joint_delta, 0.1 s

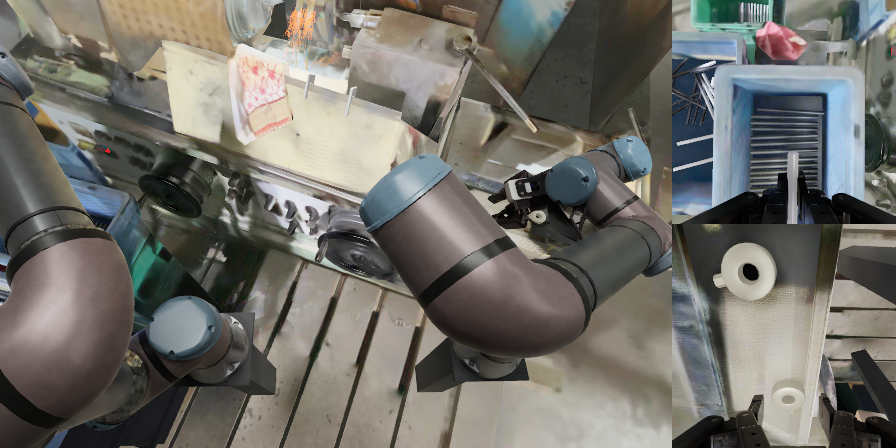R joints 29 -117 142 -95 -69 -135, 284 -339 153, 16 47 -87, -94 33 0, 53. L joints 127 -104 105 -91 -90 145, 228 649 347, -1 -1 -100, 96 -30 0, 10. Camera -180 31 998, 46 0 -89, -2 -100 -1

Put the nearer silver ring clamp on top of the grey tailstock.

R518512520462506518501 L500509583408500500490
